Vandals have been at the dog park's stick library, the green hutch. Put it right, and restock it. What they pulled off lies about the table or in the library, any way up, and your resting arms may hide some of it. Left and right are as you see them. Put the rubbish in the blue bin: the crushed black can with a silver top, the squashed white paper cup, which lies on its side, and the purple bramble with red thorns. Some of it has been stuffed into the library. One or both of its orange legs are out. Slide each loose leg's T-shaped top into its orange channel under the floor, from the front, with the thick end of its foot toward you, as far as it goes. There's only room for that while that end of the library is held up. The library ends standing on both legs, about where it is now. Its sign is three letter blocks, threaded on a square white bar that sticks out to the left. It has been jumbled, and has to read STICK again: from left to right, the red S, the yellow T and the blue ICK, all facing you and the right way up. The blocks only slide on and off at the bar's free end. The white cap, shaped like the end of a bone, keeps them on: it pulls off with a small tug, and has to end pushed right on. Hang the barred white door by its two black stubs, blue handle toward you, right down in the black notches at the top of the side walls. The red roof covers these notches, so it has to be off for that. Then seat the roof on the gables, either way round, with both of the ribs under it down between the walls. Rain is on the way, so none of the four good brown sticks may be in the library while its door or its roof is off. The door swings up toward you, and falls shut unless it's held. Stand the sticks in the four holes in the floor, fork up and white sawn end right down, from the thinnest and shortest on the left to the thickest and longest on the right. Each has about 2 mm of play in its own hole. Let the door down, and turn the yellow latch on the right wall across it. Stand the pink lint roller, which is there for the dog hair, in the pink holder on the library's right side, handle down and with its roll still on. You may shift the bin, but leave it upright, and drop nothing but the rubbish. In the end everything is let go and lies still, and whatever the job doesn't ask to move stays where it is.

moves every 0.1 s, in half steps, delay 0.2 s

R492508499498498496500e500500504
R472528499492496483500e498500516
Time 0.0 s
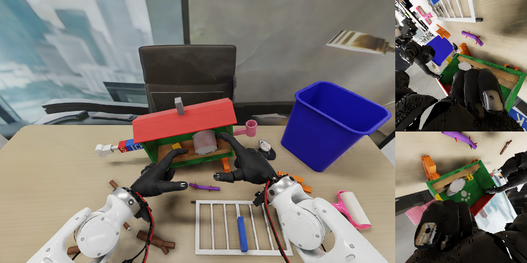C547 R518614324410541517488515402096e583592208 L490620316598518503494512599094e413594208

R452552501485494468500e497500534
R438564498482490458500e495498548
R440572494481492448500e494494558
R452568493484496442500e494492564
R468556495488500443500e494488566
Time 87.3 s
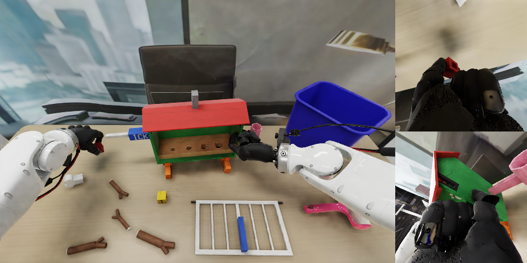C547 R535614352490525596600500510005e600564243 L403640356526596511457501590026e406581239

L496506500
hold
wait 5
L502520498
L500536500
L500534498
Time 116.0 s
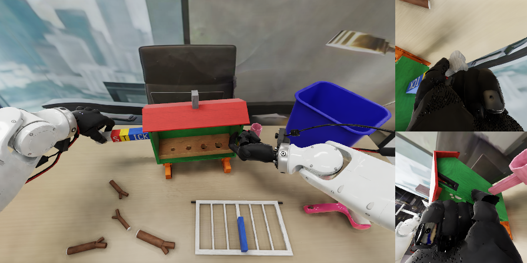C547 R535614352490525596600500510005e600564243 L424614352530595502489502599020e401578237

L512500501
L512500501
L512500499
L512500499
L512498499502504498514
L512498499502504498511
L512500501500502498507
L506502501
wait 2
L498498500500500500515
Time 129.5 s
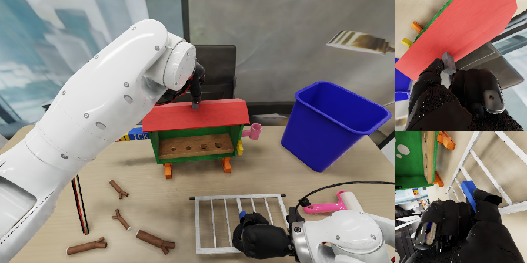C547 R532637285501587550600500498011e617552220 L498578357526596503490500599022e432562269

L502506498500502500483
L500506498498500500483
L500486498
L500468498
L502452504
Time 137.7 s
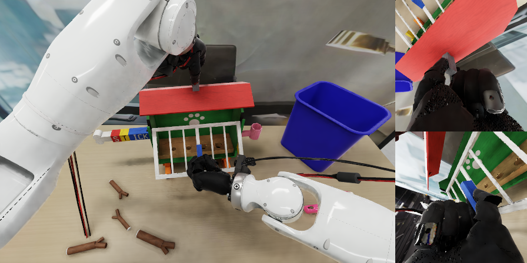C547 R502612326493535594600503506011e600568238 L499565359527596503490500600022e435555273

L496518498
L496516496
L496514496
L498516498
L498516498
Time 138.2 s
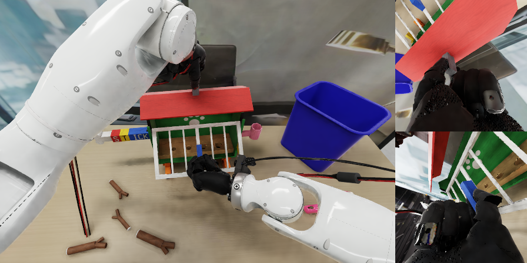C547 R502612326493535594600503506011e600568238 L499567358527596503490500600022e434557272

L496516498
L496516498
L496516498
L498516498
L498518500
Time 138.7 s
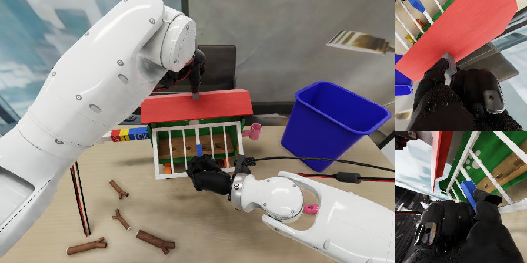C547 R502612326493535594600503506011e600568238 L499570357527596502490500600022e433558271

L496516500
L496516500
L496518500
L496516500
L496514500
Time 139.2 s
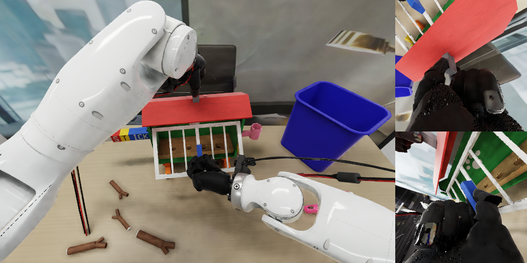C547 R502612326493535594600503506011e600568238 L499573357527596503490500600022e433560270

L498514502
L498518500
L496518500
L496516500
L496514500
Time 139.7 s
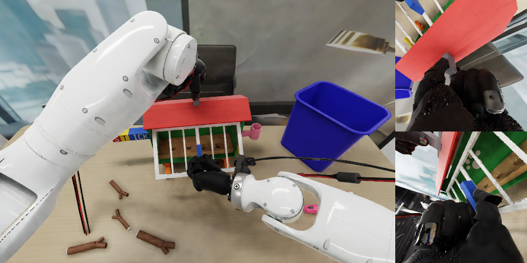C547 R502612326493535594600503506011e600568238 L499576357527596503490500600022e433561270

L496516500
L496516500
L496516498
L500500500500500500490
hold
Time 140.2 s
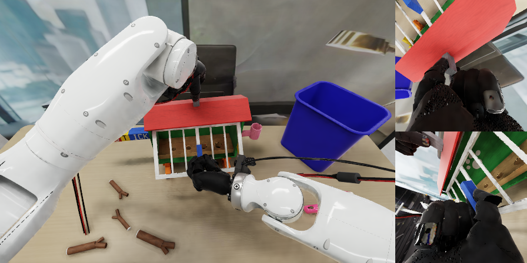C547 R502612326493535594600503506011e600568238 L499576357527596504490499600022e433562269

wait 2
L496502500
L494500499498498500490
L492498497
L490496499498498500490
L494500499498500502490
L498504502
L500506500500500504490
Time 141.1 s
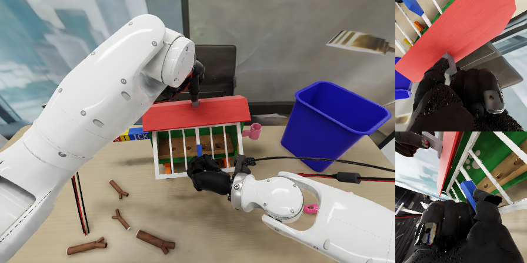C547 R502612326493535594600503506011e600568238 L498576357527596502490500599022e432562269

L500508500
L502508500500500504490
L500508500
L502508500
L500508500
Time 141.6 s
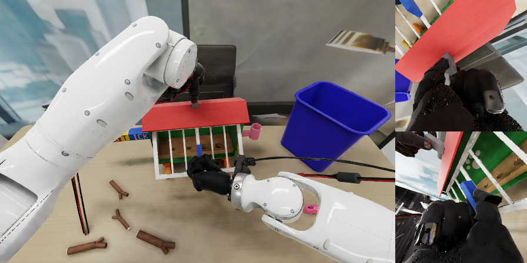C547 R502612326493535594600503506011e600568238 L498578357525597502490501599022e433561269

L500506500
L500506500
L500506500
L500506500
L500506500
L500506500
L500504498
L500504498
L500504498500500502514
L500504498500500502510
L500504498498500502507
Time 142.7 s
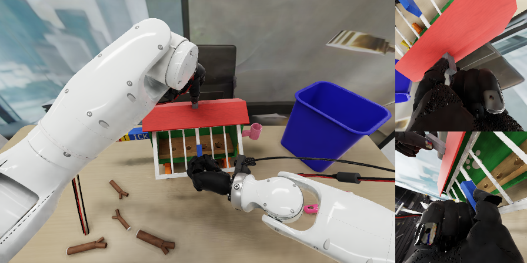C547 R502612326493535594600503506011e600568238 L498578357524597502490500599022e433561269

hold
hold
hold
L500498500500500500515
L500498500500500500515
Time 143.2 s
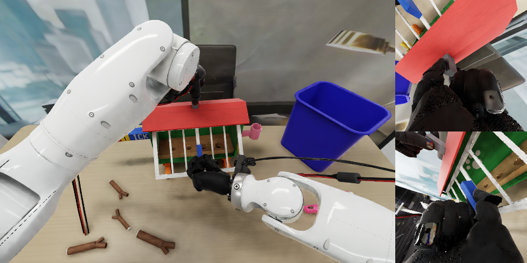C547 R502613326493535594600503506011e600568238 L498579357523597502490501599026e433561269

L500500500500500500507
hold
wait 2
L496478500
L492456499
L490440503
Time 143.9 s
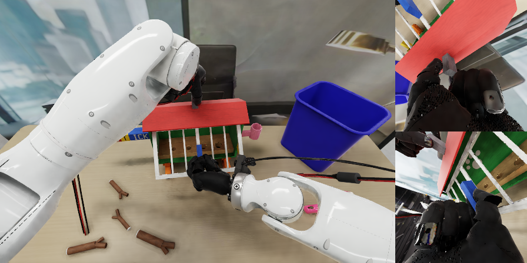C547 R502613326493535594600503506011e600568238 L498578357523597501490502599039e433560270

L488442503
L492464503
L496486504
hold
hold
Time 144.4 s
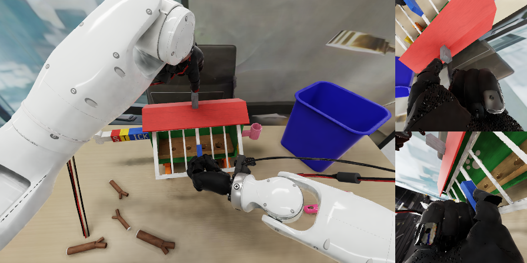C547 R502613326493535594600503506011e600568238 L497568357524597502490501599039e432557271

L490504501504498502500e492504497
L473512505513496509500e475512489
L455526506526496517500e452522481
L444538497536498524500e431528469
L442546478541502528500e418530458
L454552453541510530500e413530447
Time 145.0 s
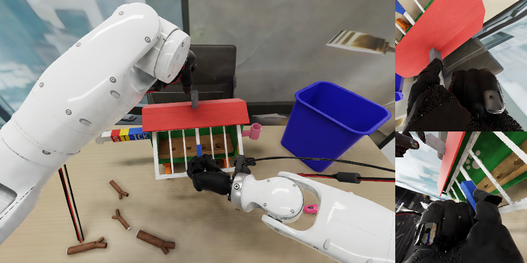C547 R502613326493535594600503506011e600568238 L488571358513597520487481597039e423559267

L471556429539518528500e412524439
L487556408534524523500e414516435
L498552393526526517500e422508434
L506542394521526510500e435502441
L509532410513522507500e452498453
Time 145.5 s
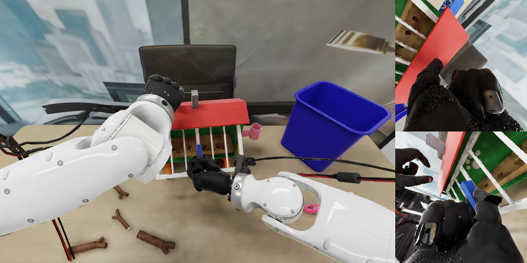C547 R502613326493535594600503506011e600568238 L480581341499585553508447584039e404564255

L506520440506514505500e473498471
L505508474e489500487
L503502494
hold
hold
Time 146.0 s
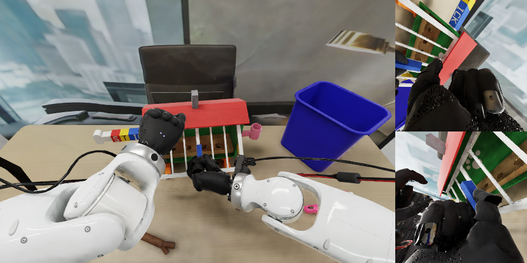C547 R502613326493535594600503506011e600568238 L481585329502581558519442580039e394564245

hold
L487518493496496498500e495504489
L450562477484488496500e479508464
L400616450468478497500e458508432
L362654416454470497500e445502406
L341668382448464501500e440486394
L333660355449462505500e442468394
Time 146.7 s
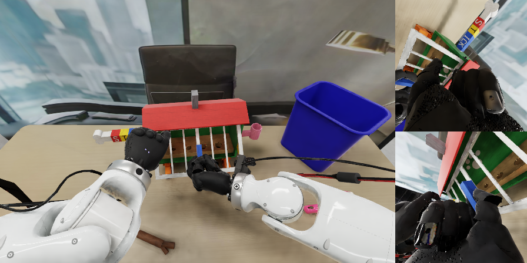C547 R502613326493535594600503506011e600568238 L463606319497591541505459591039e388564235

L343636342451466509500e449452405
L362602348457472512500e459446424
L394566375467478511500e471450447
L438536420479486508500e483466472
L475512467492496503500e493486489
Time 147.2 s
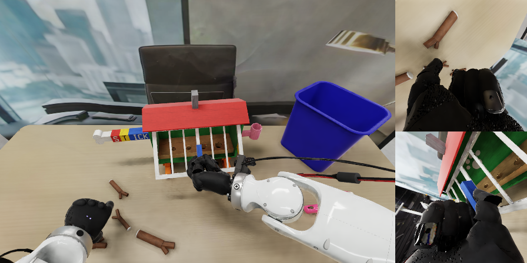C547 R502613326493535594600503506010e600568238 L427637283484599500479497598039e377556215

L497502494
hold
hold
hold
L522504500500506498500e504512502
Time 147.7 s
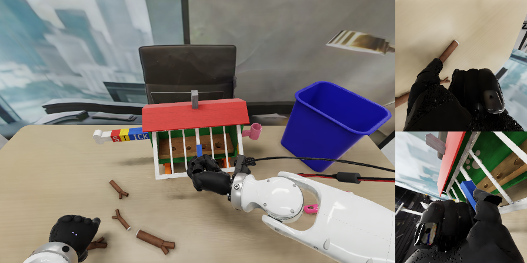C547 R502613326493535594600503506010e600568238 L424638279483598496477500597039e377555213

L578512504496524496500e517540512
L644518506495546493500e534570525
L686510506498560496500e550586541
L691496503502564498500e560584548
L665484500504556500500e558566546
L604484502506536503500e541542534
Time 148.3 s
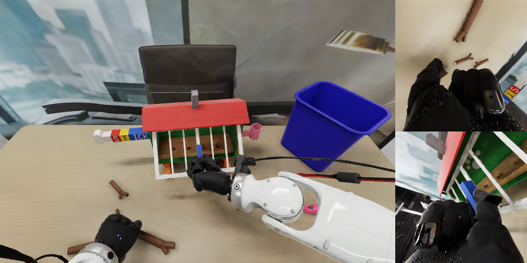C547 R502613326493535594600503506010e600568238 L459640280484599501520502598039e383567218

L544492502504514500500e519516516
L508500501
hold
hold
hold
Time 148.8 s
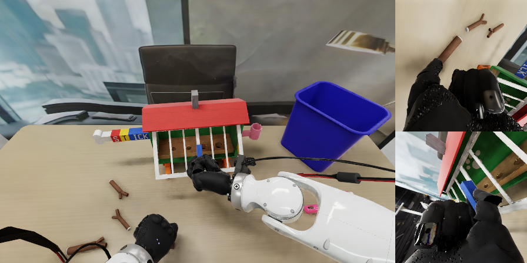C547 R502613326493535594600503506010e600568239 L472638280484599506535500594039e390574223

R501486494482500498493
R499472486466500499493
R501458488464500498493
R501456492464500496493
R498456496464498496493
R498454498464498496493
